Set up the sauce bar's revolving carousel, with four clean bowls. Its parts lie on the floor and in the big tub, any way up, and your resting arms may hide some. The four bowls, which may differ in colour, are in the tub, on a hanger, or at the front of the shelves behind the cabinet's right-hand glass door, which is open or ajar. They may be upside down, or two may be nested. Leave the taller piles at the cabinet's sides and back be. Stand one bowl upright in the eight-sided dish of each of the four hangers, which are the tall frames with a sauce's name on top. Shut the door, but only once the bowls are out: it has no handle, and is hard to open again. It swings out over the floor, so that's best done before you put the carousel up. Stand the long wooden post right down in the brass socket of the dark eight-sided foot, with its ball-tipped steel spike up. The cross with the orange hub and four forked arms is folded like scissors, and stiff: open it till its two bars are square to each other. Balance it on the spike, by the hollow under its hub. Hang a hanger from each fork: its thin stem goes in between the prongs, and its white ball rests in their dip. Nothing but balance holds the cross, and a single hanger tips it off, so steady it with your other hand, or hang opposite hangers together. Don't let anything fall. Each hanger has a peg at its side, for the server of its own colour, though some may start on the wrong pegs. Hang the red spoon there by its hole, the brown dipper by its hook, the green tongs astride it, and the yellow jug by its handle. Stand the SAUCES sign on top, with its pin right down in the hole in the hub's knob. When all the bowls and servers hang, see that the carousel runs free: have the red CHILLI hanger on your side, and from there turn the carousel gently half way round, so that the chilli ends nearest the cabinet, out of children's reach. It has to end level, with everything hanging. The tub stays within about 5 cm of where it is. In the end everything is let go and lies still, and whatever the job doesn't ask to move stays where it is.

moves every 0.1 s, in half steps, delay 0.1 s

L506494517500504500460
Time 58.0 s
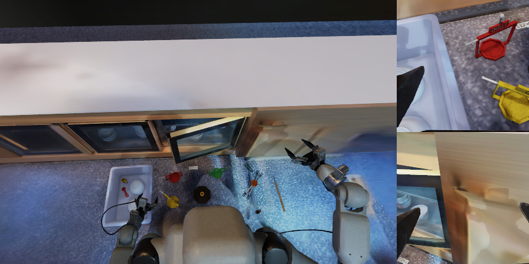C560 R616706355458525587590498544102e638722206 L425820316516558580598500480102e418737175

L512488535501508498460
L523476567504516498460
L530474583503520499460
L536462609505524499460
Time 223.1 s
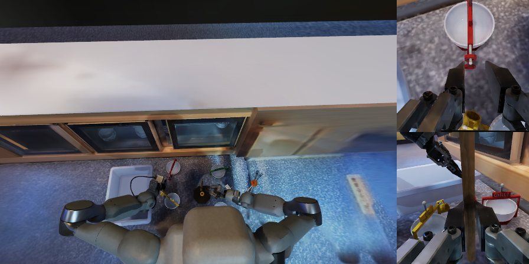C560 R507820328406515531532501595012e631740277 L443834345517577562596500472022e377709267

R508612498e451578465
R510582506
R509562505
R506538506
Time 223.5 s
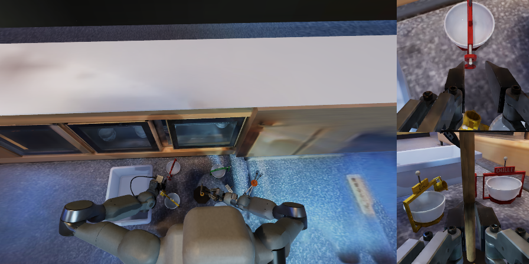C560 R507838327406516531531501595012e622753274 L443834345517577562596500472022e377709267

R505526503e486526469
R503512502e494518471
R503506502
hold
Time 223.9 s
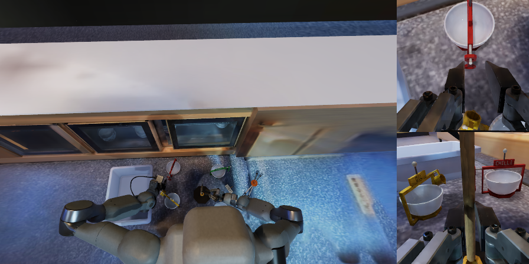C560 R507844328406516531532501595012e619758271 L443834345517577562596500472022e377709267

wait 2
R502504501
R502506501
R502508501
R502510501e495514476
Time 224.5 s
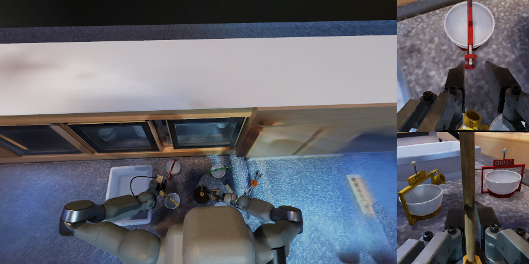C560 R507844328406516531532501595012e619758270 L443834345517577562596500472022e377709267

R500500500
R500500500500500500490
hold
hold
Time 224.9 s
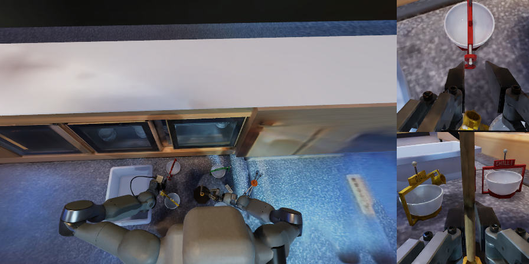C560 R507844328406516531531501595012e618760268 L443834345517577562596500472022e377709267

hold
Re501496510
R502498501
R500496500e503504483
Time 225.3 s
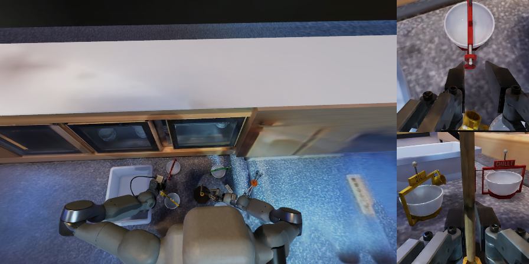C560 R507844328406515531531501595012e618760268 L443834345517577562596500472022e377709267

R504496500e504506473
R506494501498504499490
R503496502
R501494498
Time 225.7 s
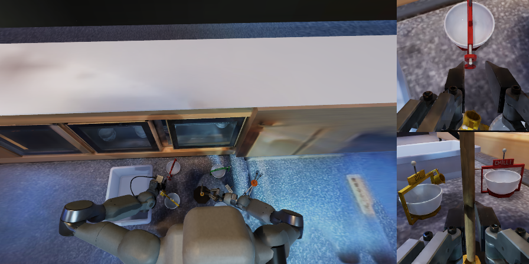C560 R508844328407517531532501595012e619760266 L443834345517577562596500472022e377709267

hold
hold
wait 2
Re494512475
Re486524448
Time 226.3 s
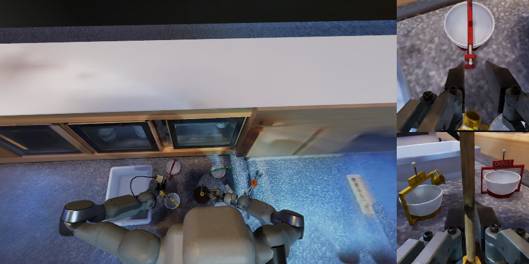C560 R508843328406517531532500595012e619760264 L443834345517577562596500472022e377709267

Re476532438
R500498507e472532437
R500498507e467530441
R503498506e463530444
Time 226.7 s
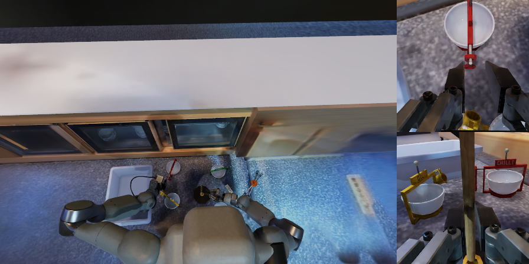C560 R507843327406517530531500595012e614766253 L443834345517577562596500472022e377709267

R504498505e459528444
R503498506e454528448
R503496506e449528452
R503498506e445526456
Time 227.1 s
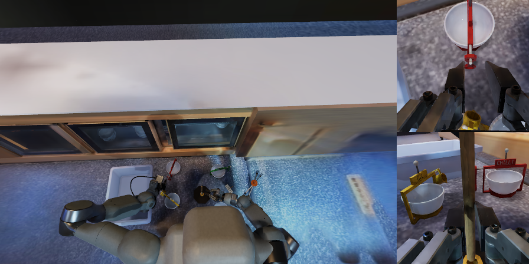C560 R507843327406517530531500595012e606771242 L443834345517577562596500472022e377709267

R503498506e445522463
R503498506
R504498505
hold
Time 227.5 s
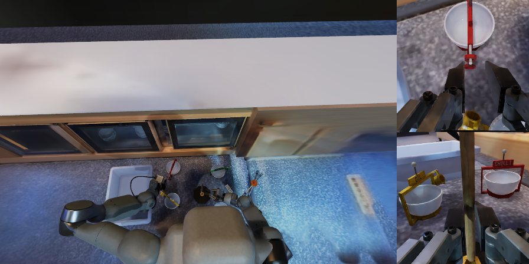C560 R508843328407517532532500595012e598775236 L443834345517577562596500472022e377709267

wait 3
R497500498
R495502497
R495504497
R498506499
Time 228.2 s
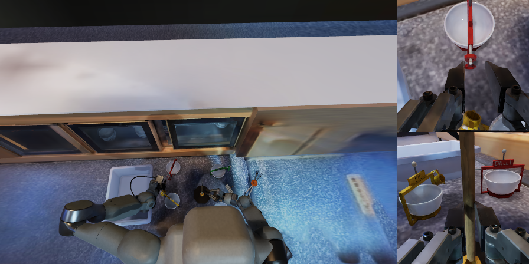C560 R508843328407517531532501595012e598775236 L443834345517577562596500472022e377709267

R500508500
R497506501
R497506501
R498508499
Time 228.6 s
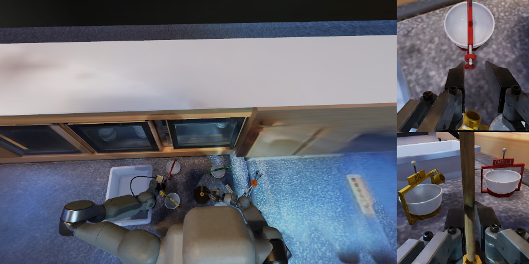C560 R507844328407516532532501595012e597775236 L443834345517577562596500472022e377709267

R500500500
hold
hold
hold
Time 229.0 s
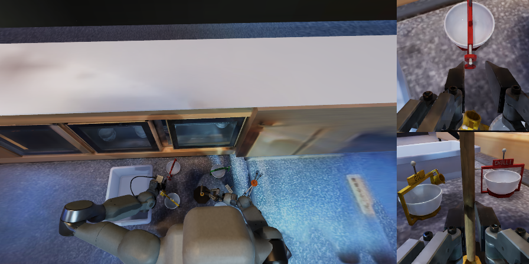C560 R507844328407516532532501595012e597775236 L443834345517577562596500472022e377709267

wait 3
R501500498
R503498499
R505498499
R505498499
R505500499
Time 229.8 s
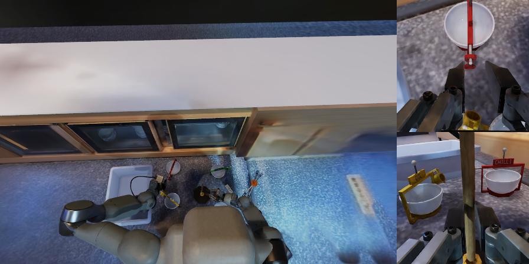C560 R508844327407517531532501595012e598775236 L443834345517577562596500472022e377709267

R504500500
R503502502
R503504502e485506498
R502504504e483506497
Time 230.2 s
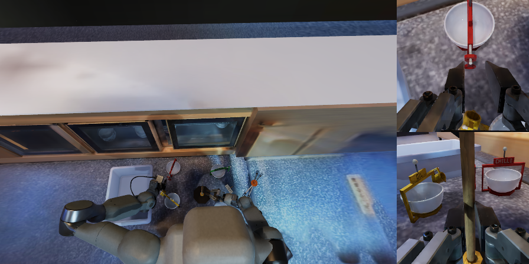C560 R508844327406517531532501595012e598775236 L443834345517577562596500472022e377709267

R501506503
R502506501
R501506503
R499510502
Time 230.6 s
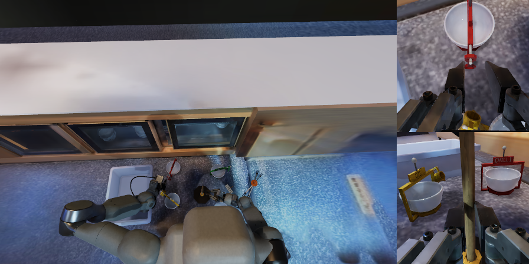C560 R509845327407517532532501595012e596776235 L443834345517577562596500472022e377709267

R499514502
R500500500
R500500500500500500490
hold
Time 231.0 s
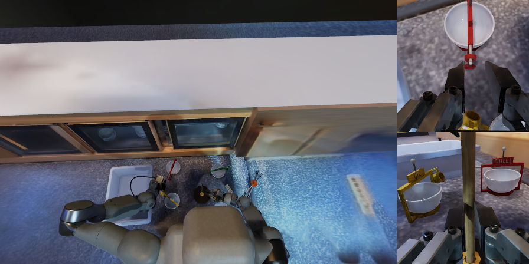C560 R508845328406516532532500595011e595776236 L443834345517577562596500472022e377709267

hold
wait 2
R503502499
R505502499
R505504499
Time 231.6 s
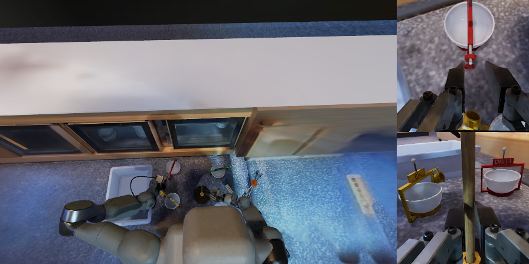C560 R508845327406515532532500595011e595776236 L443834345517577562596500472022e377709267

R506506497
R505508499
R505512499
R504514500
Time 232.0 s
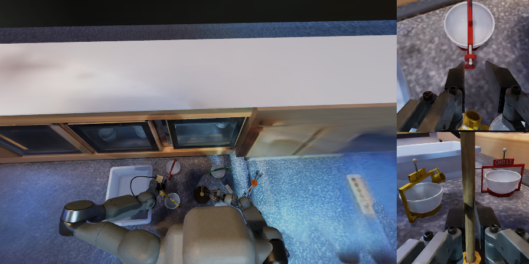C560 R508845327406515531532499595011e595776236 L443834345517577562596500472022e377709267

R500500500500500500490
hold
hold
hold
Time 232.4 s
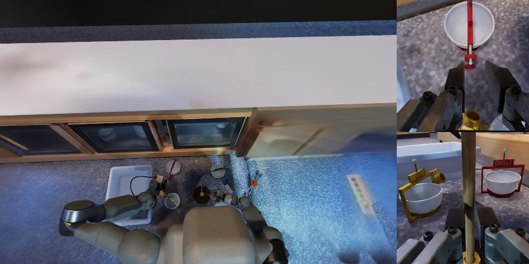C560 R508845327406514531531499595011e595776237 L443834345517577562596500472022e377709267

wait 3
R502502501
R503504502
R504504500
R505504499
R505504499
R505506496
R504506498
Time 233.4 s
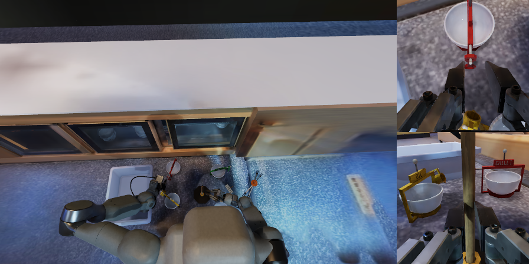C560 R509845327406514531531499595011e595776237 L443834345517577562596500472022e377709267

R503506499
R503506499
R504506500e489504498
R504506500e489504498
R504506500
